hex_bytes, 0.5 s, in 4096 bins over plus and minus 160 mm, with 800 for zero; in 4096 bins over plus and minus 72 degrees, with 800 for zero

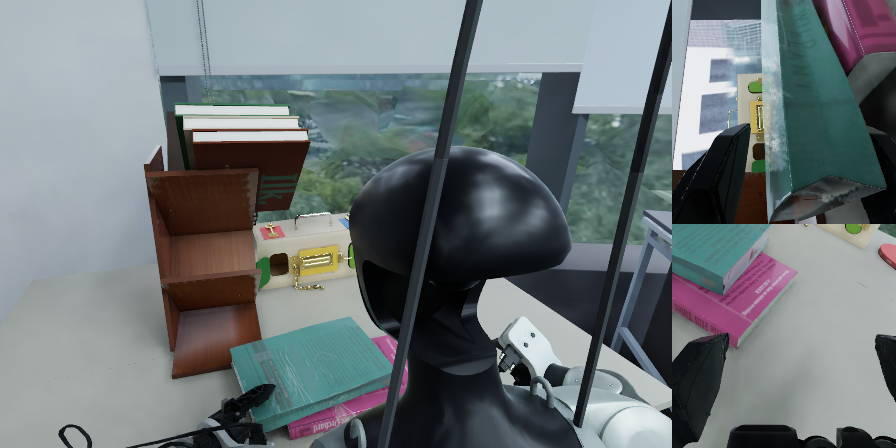R 227 434 493, -58 32 75, 70 -28 66, 81. L -101 494 466, 59 14 80, -9 99 -10, 49. Camera 541, 0 38 93, 100 0 0

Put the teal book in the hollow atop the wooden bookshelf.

80080080080080080000079480183B803953831E0A
